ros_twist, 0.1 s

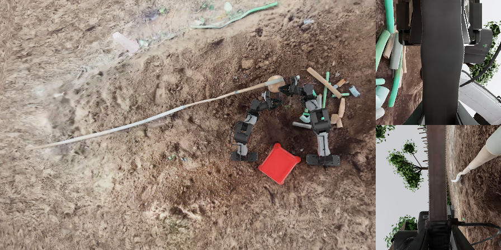R 482 4 163, 18 98 1, -12 3 -99, 20. L 386 5 174, 24 -97 -8, 13 -4 99, 21. Camera 2 -2 1916, 12 36 -92, 4 -93 -36

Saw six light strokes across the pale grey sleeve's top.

right_twist: {linear: {x: 0.000, y: 0.004, z: 0.001}, angular: {x: 0.00, y: 0.00, z: 0.00}}
right_gripper: {position: 0.000}
left_twist: {linear: {x: 0.000, y: 0.000, z: 0.000}, angular: {x: 0.00, y: 0.00, z: 0.00}}
left_gripper: {position: 0.000}
